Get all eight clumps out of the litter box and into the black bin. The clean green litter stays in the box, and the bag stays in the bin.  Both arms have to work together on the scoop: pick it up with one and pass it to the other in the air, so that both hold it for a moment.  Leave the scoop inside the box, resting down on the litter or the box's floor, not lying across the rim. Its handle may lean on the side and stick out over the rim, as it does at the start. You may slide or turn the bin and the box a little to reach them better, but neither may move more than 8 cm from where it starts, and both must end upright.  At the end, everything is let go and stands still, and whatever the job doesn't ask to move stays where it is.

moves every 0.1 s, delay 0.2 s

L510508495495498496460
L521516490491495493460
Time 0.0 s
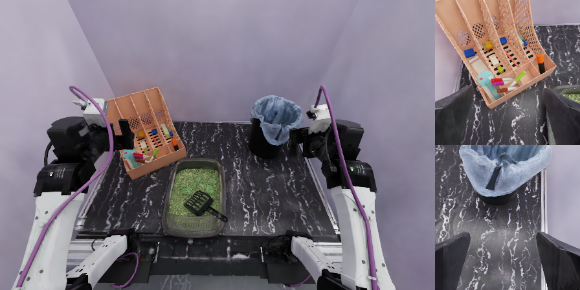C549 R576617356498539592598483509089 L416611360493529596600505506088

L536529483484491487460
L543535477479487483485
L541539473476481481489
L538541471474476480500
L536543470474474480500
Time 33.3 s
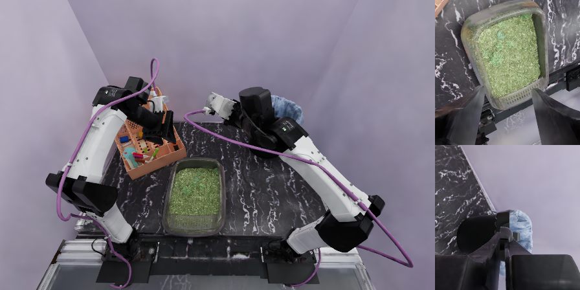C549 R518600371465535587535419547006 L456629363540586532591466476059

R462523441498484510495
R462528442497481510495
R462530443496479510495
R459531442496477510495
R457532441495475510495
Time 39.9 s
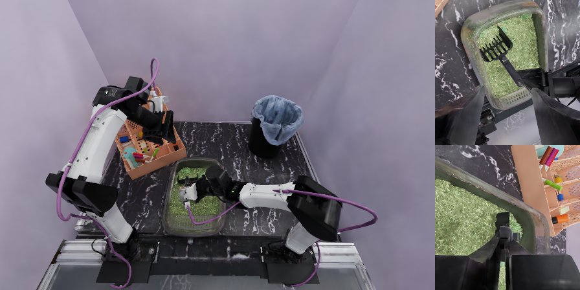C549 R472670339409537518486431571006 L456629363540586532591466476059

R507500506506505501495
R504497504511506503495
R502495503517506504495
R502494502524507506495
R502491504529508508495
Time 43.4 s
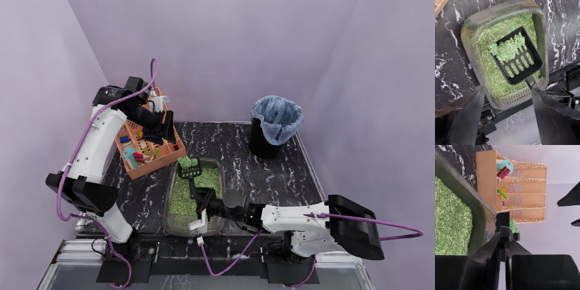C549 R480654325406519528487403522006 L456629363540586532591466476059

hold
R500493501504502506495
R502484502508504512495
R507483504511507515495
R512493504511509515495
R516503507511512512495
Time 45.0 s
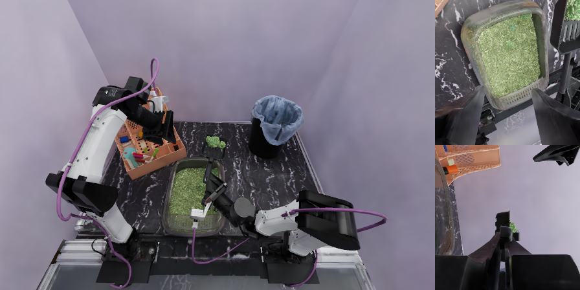C549 R494645340429487569511401492006 L456629363540586532591466476059

R542475545496530491495
R543480549493528491495
R544482552490525491495
R546484554489520493495
R545488554487516494495
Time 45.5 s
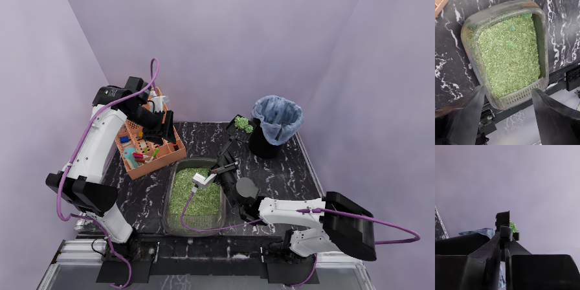C549 R510627357460484590510401487006 L456629363540586532591466476059

R545495554484511496495
R541499554482506498495
R540502553481501501495
R539504552481498503495
R536509552480496505495
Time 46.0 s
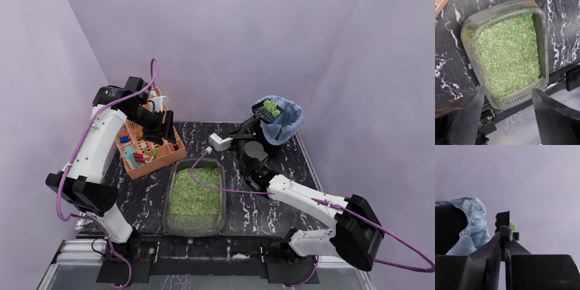C549 R531614378485491598510401492006 L456629363540586532591466476059

R533514553478494506495
R526523551474493510495
R523530547471493515495
R515536536470494519495
R510541527470495521495
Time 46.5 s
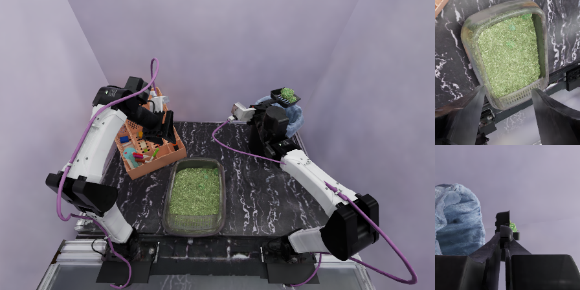C549 R550605397489502599520402504006 L456629363540586532591466476059

R507547518470496523495
R507550514470497523495
R509550513471499524495
R511548513471500525495
R511546513473502526495
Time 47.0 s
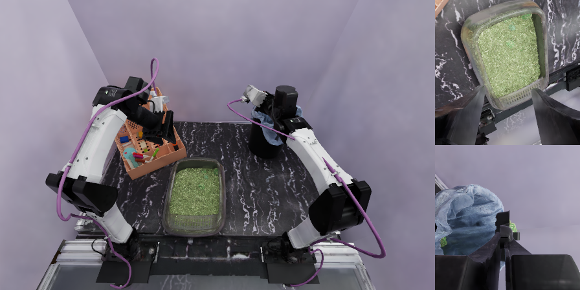C549 R557610408484522596542414527006 L456629363540586532591466476059

R511544512474504526495
R510543510475506527495
R510541509476506527495
R510537506478507527495
R510533504479507526495
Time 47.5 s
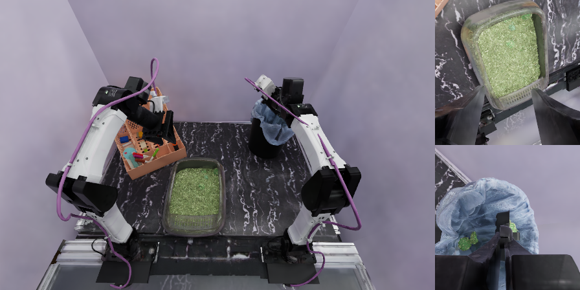C549 R562617415481538591566436540006 L456629363540586532591466476059

R509528502480507526495
R508524502480507526495
R508522503481507525495
R507522503482506524495
R501520502487503517495
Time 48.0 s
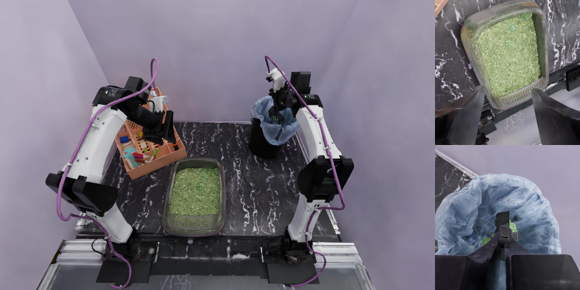C549 R567620420479544587583462540006 L456629363540586532591466476059

R495517500491500510495
R493516497493498505495
R493514497494498504495
R494515497494498504495
R494515497494498504495
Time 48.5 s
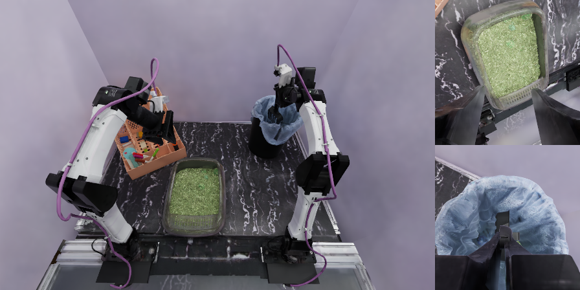C549 R569619422477545586589474537006 L456629363540586532591466476059

R494515497494498504495
R494516497494498504495
R495515497494498503495
R497515497494499502495
R498514498495500501495
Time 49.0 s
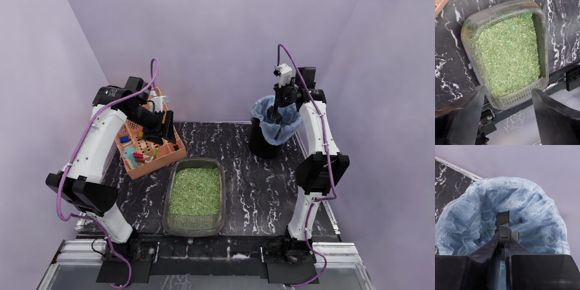C549 R568619422475545586589476538006 L456629363540586532591466476059

R500510499496500500495
R500504499
hold
R500497500
R500495500
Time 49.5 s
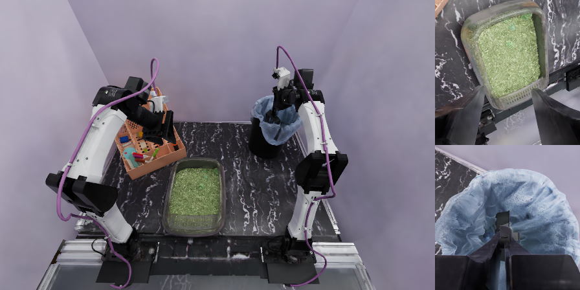C549 R568624421474550583589480540006 L456629363540586532591466476059

R500495501
R500495501
R501495501
R501496500
R501498500
hold
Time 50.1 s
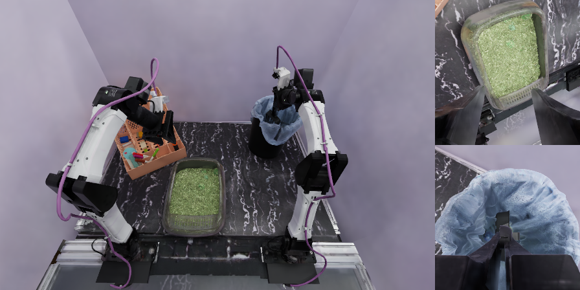C549 R568623421474550583589480540006 L456629363540586532591466476059

hold
R492488499506497491495
R483476497512493483495
R476464491517490474495
R471453483521487468495
R475440475524488466495
R482432473525489465495
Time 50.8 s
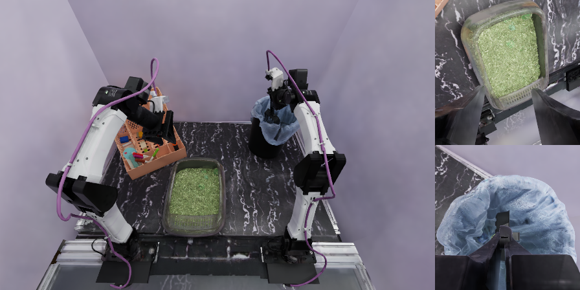C549 R562622421474549583582466545006 L456629363540586532591466476059

R484426471526491466495
R483426471526492467495
R472441459521494475495
R462454446517495482495
R455476434510497491495
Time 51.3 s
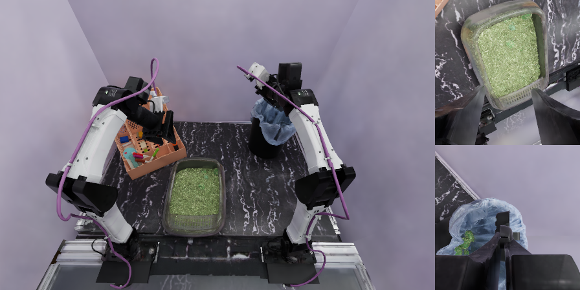C549 R551601411474535590554428544006 L456629363540586532591466476059

R454489428506499498495
R459500430503500501495
R462507433502501503495
R465513436501499505495
R466516438500497506495
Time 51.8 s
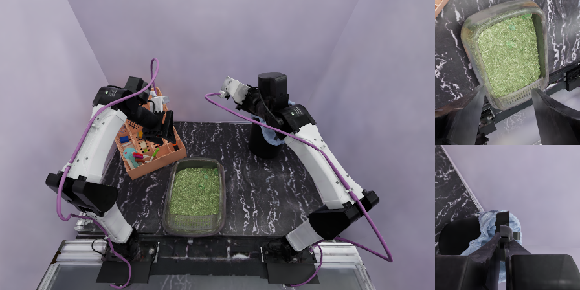C549 R528595385466531589539419543006 L456629363540586532591466476059

R467521438499492507495
R467524438499488508495
R469531438498484507495
R469535439497481507495
R470538441496478507495
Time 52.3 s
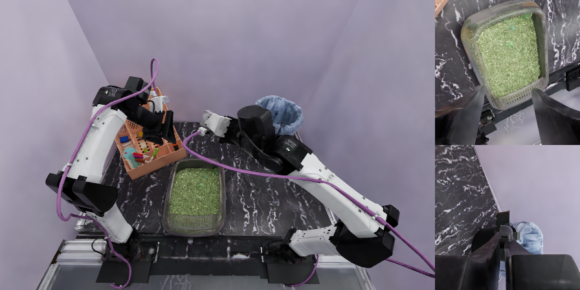C549 R511604357450533580532421552006 L456629363540586532591466476059

R468541441496475508495
R466543441495472508495
R464544439495470508495
R463544440495470508495
R462546439494469508495
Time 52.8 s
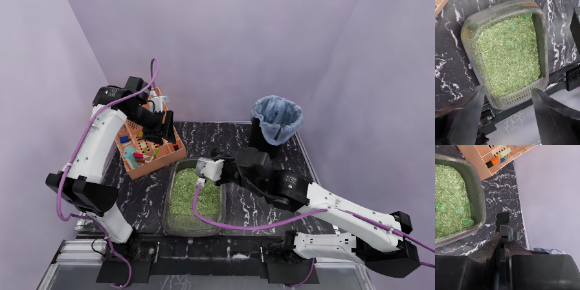C549 R501622333427536558515425564006 L456629363540586532591466476059

R466544447494472507495
R470541454494476505495
R480532469495484503495
R488527480496490501495
R494519491497495501495
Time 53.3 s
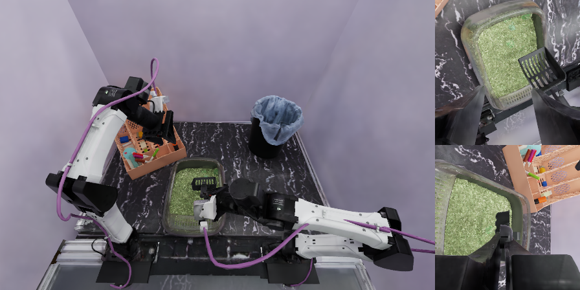C549 R490641314411538526491431572006 L456629363540586532591466476059

R497514496498497500495
R498510497
R498508499
R498508499
R499508500
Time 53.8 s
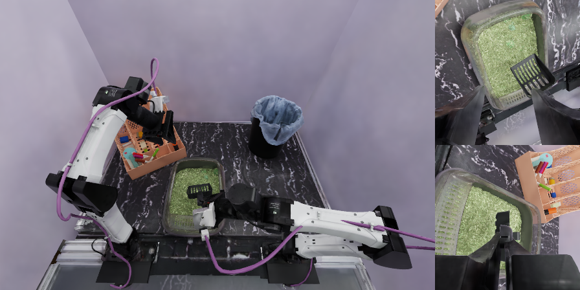C549 R489645310410538519487432572006 L456629363540586532591466476059

R499508499
R500507500
R500503500
hold
hold
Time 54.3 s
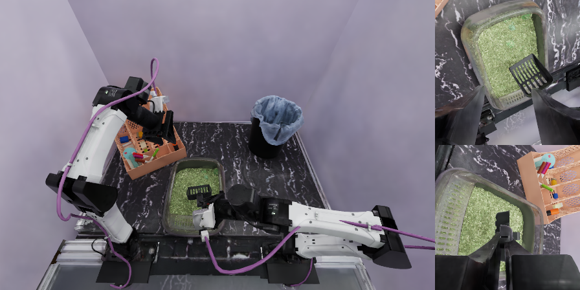C549 R488647310409538518486433573006 L456629363540586532591466476059

hold
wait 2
R499504506494506501495
R498508512488512501495
R496513518483517501495
R494514524480520501495
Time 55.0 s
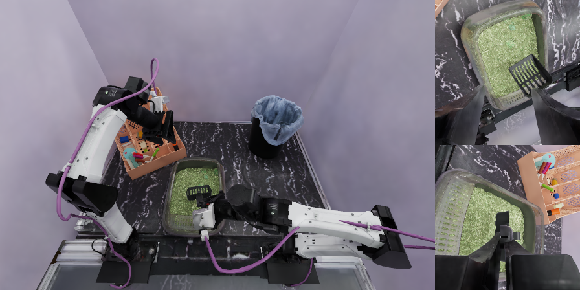C549 R488647310409538518487434574006 L456629363540586532591466476059

R494514527481518502495
R493511527483516504495
R493504527490510505495
R494501526495505506495
R495501524500501505495
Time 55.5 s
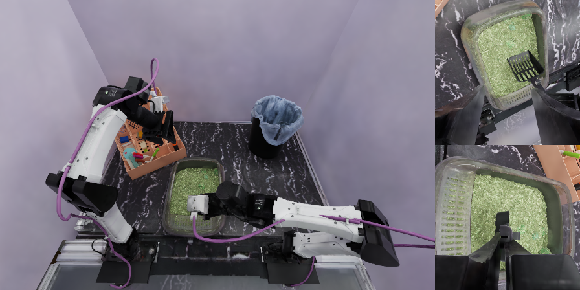C549 R487658316415547526501453588006 L456629363540586532591466476059

R495503524503500504495
R494506517513499503495
R492509513522498502495
R496513519526499500495
R500514529527501499495
